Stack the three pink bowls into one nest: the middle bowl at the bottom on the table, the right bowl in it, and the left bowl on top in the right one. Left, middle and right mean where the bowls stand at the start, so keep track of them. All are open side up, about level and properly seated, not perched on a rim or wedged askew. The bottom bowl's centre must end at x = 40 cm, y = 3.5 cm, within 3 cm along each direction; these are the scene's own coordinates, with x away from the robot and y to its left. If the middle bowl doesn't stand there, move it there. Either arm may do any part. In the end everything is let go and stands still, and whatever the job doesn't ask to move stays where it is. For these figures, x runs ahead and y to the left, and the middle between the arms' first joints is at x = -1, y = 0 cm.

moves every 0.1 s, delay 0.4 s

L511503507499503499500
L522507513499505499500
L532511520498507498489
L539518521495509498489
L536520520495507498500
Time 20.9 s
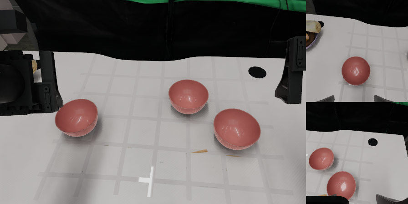C550 R570579326496568573600502504074 L449585322495568573600500506074

L536518520496507498495
L537517521496507497492
L537517521496508497500
L539519521495508498494
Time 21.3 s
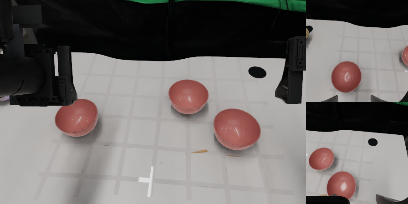C550 R570579326496568573600502504074 L458586328502568574600499498063

L541520520495509498493
L541519520495509497500
L541519520495509497495
L542520520495509497492
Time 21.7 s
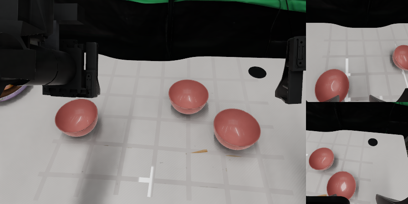C550 R570579326496568573600502504074 L469590335509569572599498489054

L542520520495509497500
L543521519495509497496
L543522519495509497494
L542522518495510497500
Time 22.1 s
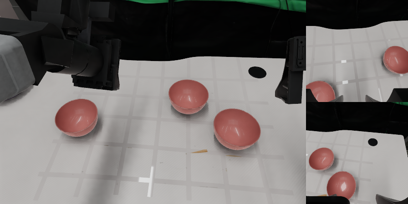C550 R570579326496568573600502504074 L480593343517570569598496480041

L542524517494510497500
L541527517494510498500
L539528515494510498500
L528525507494508499500
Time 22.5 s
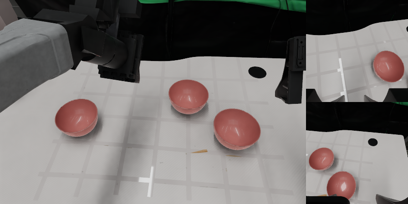C550 R570579326496568573600502504074 L492596350525571566596493472037

L522527504494507500500
L518527504495506500500
L518528505496506501500
L517530503496506501500
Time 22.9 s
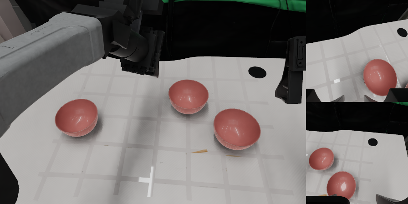C550 R570579326496568573600502504074 L503600358532571563593489464037

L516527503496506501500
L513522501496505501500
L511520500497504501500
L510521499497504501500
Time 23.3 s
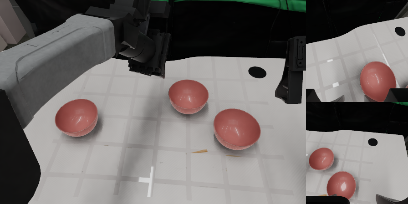C550 R570579326496568573600502504074 L507604360535572560591488461037

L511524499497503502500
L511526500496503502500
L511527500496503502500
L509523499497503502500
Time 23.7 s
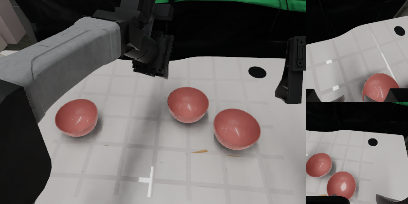C550 R570579326496568573600502504074 L508605362537571560591487460037

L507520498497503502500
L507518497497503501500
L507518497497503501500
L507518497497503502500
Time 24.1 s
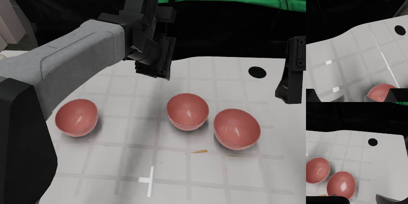C550 R570579326496568573600502504074 L510608363537572559590487459037

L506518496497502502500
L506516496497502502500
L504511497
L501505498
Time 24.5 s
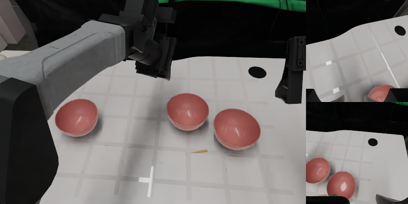C550 R570579326496568573600502504074 L510608363537572559590487459037

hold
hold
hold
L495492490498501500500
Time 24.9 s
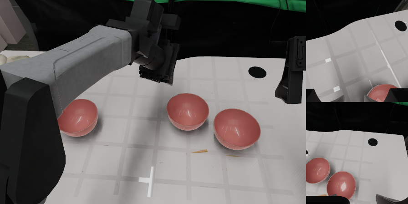C550 R570579326496568573600502504074 L512612363537573557590487457037

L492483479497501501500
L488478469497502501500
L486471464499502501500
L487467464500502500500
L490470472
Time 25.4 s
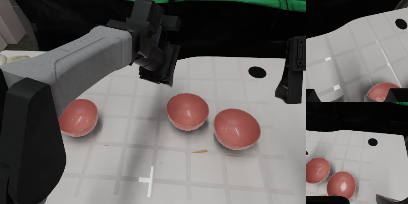C550 R570579326496568573600502504074 L511613361537575554590487457037

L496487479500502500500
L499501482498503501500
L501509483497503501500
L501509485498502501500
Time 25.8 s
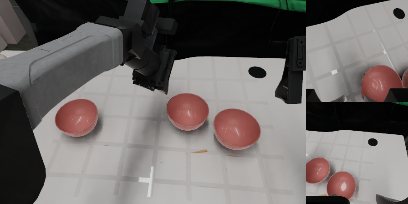C550 R570579326496568573600502504074 L508609352536578551589487457037

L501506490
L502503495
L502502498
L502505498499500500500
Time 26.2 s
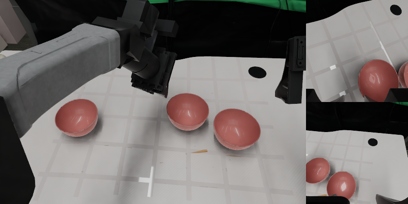C550 R570579326496568573600502504074 L508610348536580548588487455037

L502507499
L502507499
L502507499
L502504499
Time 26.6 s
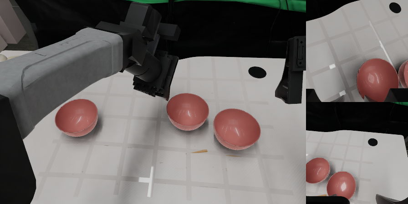C550 R570579326496568573600502504074 L509611348537579548588487454037

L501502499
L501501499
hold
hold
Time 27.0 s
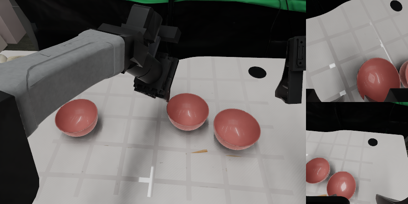C550 R570579326496568573600502504074 L509612348536580547588487454037

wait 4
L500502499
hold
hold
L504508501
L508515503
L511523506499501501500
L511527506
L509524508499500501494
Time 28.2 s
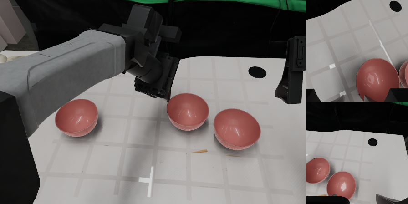C550 R570579326496568573600502504074 L509612348537580548588487454037

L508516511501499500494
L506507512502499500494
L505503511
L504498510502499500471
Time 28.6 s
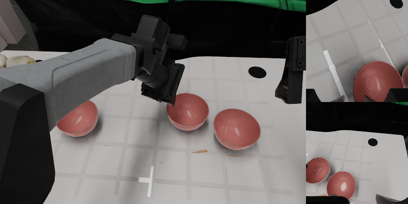C550 R570579326496568573600502504074 L513620349537580546587487452035

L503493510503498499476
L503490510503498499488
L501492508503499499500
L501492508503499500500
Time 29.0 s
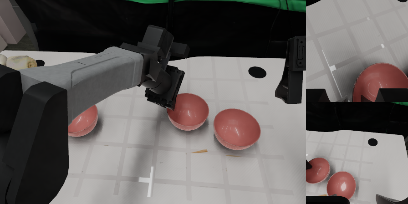C550 R570579326496568573600502504074 L514626350537581545587487452018

L500492508503498500500
L500489508
L500487505
L500482503
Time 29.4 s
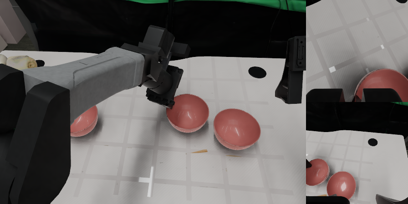C550 R570579326496568573600502504074 L515626350538581545587486452003

L499479501
L500473502
L501470502
L500476502
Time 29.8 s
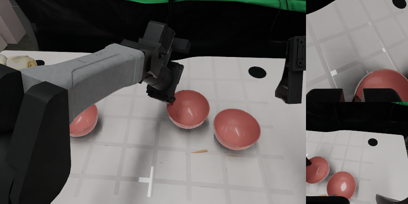C550 R570579326496568573600502504074 L515623352537580547587487452003

L501484502
L500489500
L499491499
L499491500
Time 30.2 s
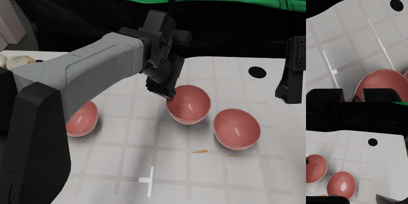C550 R570579326496568573600502504074 L515617352537581546587487453003

L499491500
L500491500
L500491500
L500491501
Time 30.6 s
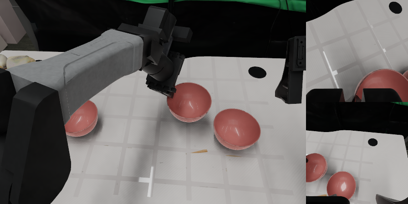C550 R570579326496568573600502504074 L516616353537580547587487453003

L500491501
L500492501
L500493500
L500494500
L500494500
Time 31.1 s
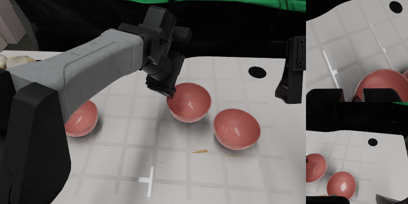C550 R570579326496568573600502504074 L515616352537581546587487453003

L500497500
hold
hold
hold
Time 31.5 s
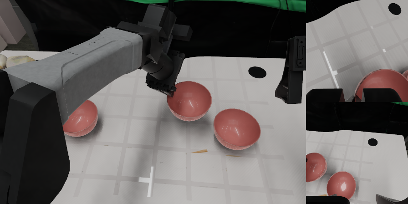C550 R570579326496568573600502504074 L516615353537580547587487453003

R501512495497500501491 L490503496499499500498
R501524490495499503491 L479505492498497501498
R502538484492499504484 L468507487496496501498
R501549479488498505487 L460511485495494502498
R499548480488498505495 L458515488495493502498
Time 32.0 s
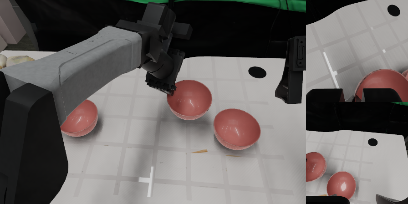C550 R570579326496568573600502504071 L516614353537580548587487453003

R498548484489497506490 L457518486494493502498
R497548487490497506485 L458518484494494502498
R497548488489497506500 L460518484494494502498
R496537489490497505500 L472515489496496501498
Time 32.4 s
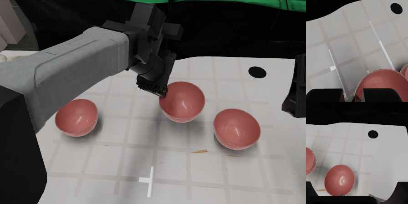C550 R572588322495572569600504503049 L509612349535580548589487456003

R496533497491497505500 L481519492497498501498
R495530503492497504500 L486524492496499501498
R495532504491497504500 L486528490495499501498
R495530501491497503500 L485527491495499501498
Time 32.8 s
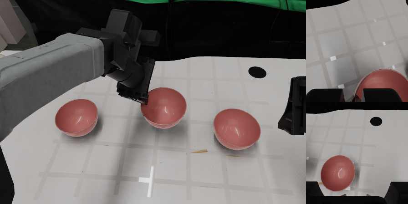C550 R572599320491577563600509503038 L497614345530582548592487464003

R496525501492498503500 L486525492496499501498
R497518499494498503500 L489519493497500501498
R496516500496498502500 L491518493496500501498
R497513502497499502500 L492518494497500501498
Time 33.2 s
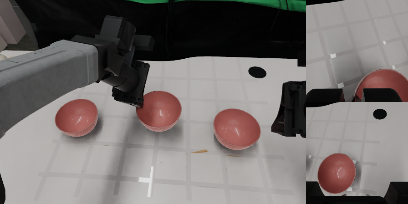C550 R572606322488580559599512503037 L494617344529583548593487465003

R497515503497499502500 L492519495497500501498
R496517502496499502500 L491522493496500501498
R496516502496499502500 L491522493496500501498
R496514499496499502500 L491521493496500501498
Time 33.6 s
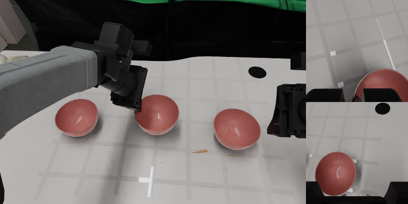C550 R571609323487581557599514504037 L493619344529583548593487466003

R497512498496499502500 L491520493496500501498
R497510498497499502500 L491518493496500501498
R497509498497499502500 L491518493496500501498
R496509498497499502500 L491517494496500501498
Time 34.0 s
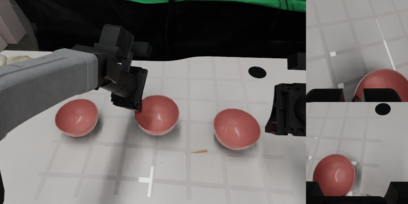C550 R571611325487581557599514504037 L493620344529582548593487466003

R496509498497499502500 L492517494496500501498
R497508497497499501500 L493514494496500501498
R498505498 L497511496497501501498
R499503498 L500508497
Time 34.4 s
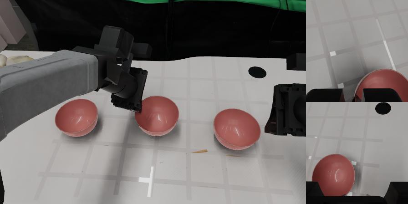C550 R571611325487582556599514504037 L493621344529583548593487466003

R500503498 L501507498
R500502498 L500507498
R500502498 L500507498
R500502498 L500506498
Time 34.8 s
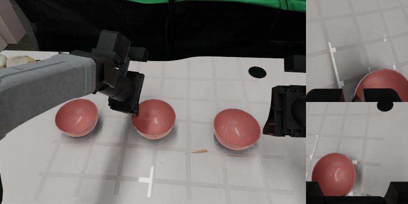C550 R571613325485582555599515504037 L491623343528584547594487467003

R500502498 L500506499
R500502498 L500504499
R500502498
R500502498
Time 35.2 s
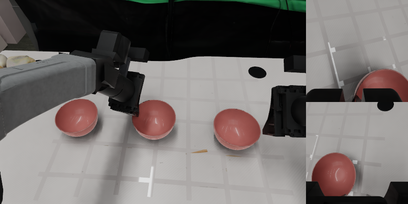C550 R571613325485583555599515504037 L491624343528584547593487466003

R500502499
R500502499
hold
hold
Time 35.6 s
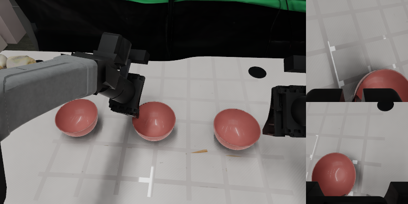C550 R571613325485583554599515504037 L491625342528584546593487466003

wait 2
R498505506
R496511513
R494516520
R493517522
R495513522501500499494
R497509522502500499494
R499502521503500499495
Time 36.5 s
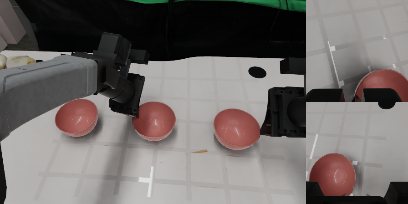C550 R570616327485583553599515504037 L491625342528584546593487466003

R500497521504501499500
R500491519505501499471 L500500500500500500521
R500487518506501498475 L500500500500500500521
R500486516506500498488 L500499500500500500518
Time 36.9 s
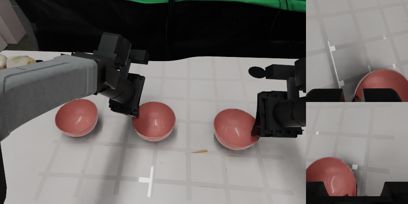C550 R568625330484585550599516505030 L491625342528584546593487466003

R502489512504500498500
R503490511504500498500
R503490511504500497500
R502491510504500498497
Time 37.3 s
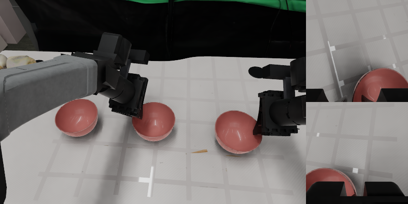C550 R567626332483584551598518504003 L491625342528584545593487466025

R501489508503500499497 L500494501
R500488505 L500488501
R499483503 L501477503
R499479500 L502464508504500498500
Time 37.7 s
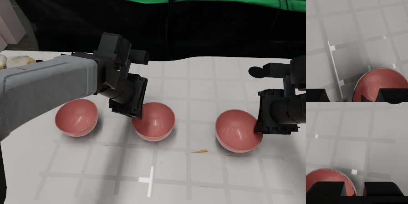C550 R568625334484584552599516504003 L491625342528585545593487466024

R499473501 L504456513506500498500
R499468502503499500497 L504453513507500497500
R499472503504499500497 L504461513508500497500
R499478503505499500497 L503469512508500497500
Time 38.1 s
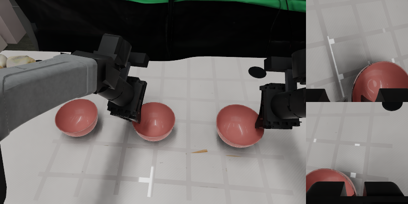C550 R568622335485584552599515503003 L490625339527588540594487467024

R499485501504499500497 L502473509507500498500
R499488499503499500497 L502473509507500498500
R499489499503499500497 L503473510507500497500
R498489499503499500497 L503474510508500497500
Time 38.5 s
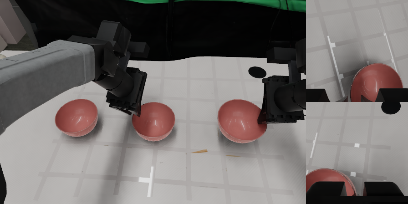C550 R568617336485585551599515503003 L491619340527588540593487467024

R499490499 L502477508507500498500
R499493499 L501483506505500498500
R499498499 L501492504
hold
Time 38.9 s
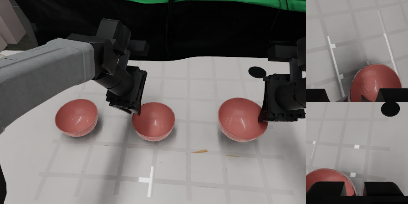C550 R568616336485584552599515504003 L491618341527587541593487467024

L499503500
L499503500
L499503499
L499503499
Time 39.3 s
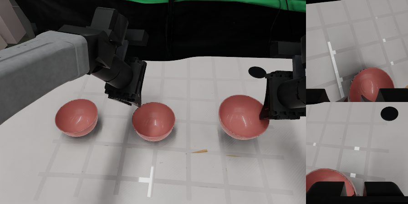C550 R568613336485583554599515505003 L492612343529584546593487466024

L499503499
L499503499
L499503499
L500503499
L500503499
R489496502499498500497 L489499497499497501500
R479491504498495500497 L478494495500494501500
R468484510499493500497 L466490493500491501500
R465482515500492500497 L460486490501489501500
R470489513498494500497 L464488489501490501500
R469495511496494500497 L465492488500490501507
R467497512495494500497 L465497488499490501507
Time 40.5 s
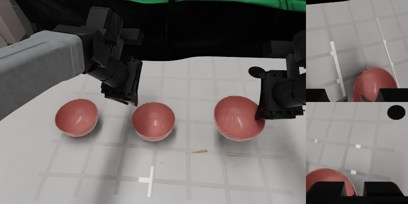C550 R563611335482584552598515510003 L488611343528584547594486469024

R463495513496494500497 L462499488499489501500
R473498511497496500497 L472500489499491501500
R473501511497496500497 L473500490499492501500
R470503512496496500497 L471501490500491501500
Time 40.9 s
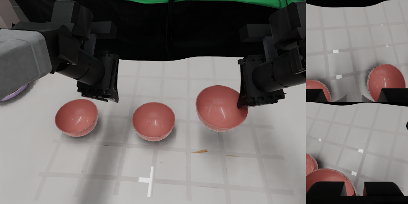C550 R551604338477584549597515521003 L476606342523582552597487478030

R462504514496494500497 L464502489500489501500
R470506511497496500497 L471502491499492501500
R471507511497495500497 L472502491500492501506
R469508511496495500497 L471503490500492501506
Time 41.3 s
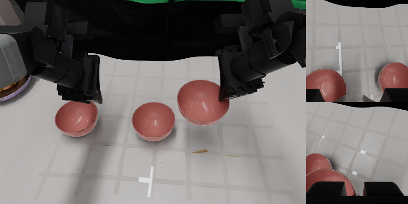C550 R540601341472585545594516529003 L466605340518582555598487487031

R461509514496493500497 L465503488500490501500
R468511509496494500497 L474502491500493501500
R470519509496494500497 L473503491500493501500
R472525509495493500497 L471505491500493501500
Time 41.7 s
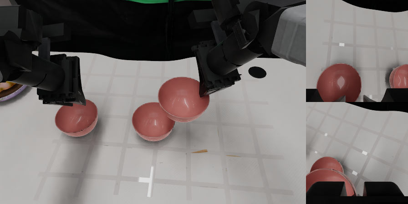C550 R529600344469585541592516537003 L456605338513581557599487497035

R470528510495493500497 L467507490500492501500
R478525505495494500497 L477506491499495501500
R488527502496496500497 L488511495499497500500
R495526503498498500497 L494514498499498500500
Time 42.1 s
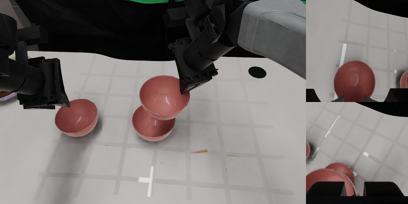C550 R517601347465586537588517544003 L446604337507580559599487507037

R498528503 L494518498498497500500
R501534497495499499497 L494519497497497500500
R502535494494499498497 L494520497497497499500
R502530496495499498497 L496519496496497499500
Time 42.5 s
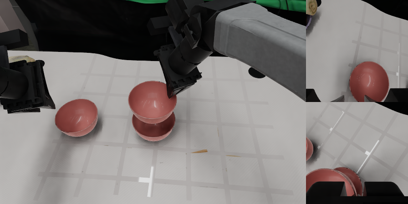C550 R510606349463586534586518548003 L438605337502579561598487513037

R502529496495499498497 L498521495495498499500
R502529496495499499497 L501523497495498499500
R502531496495499499497 L501525497495498499500
R502532495494499498497 L502527497494498499500
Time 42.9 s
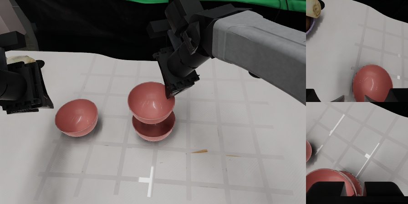C550 R510609350462586535585518549003 L435607338500577563598488515037

R503529496494500498497 L502526496493498499500
R503527496495500498497 L502523495493498499500
R503526496495500498497 L502520495494498499500
R503525495495500498497 L502518495495498499500
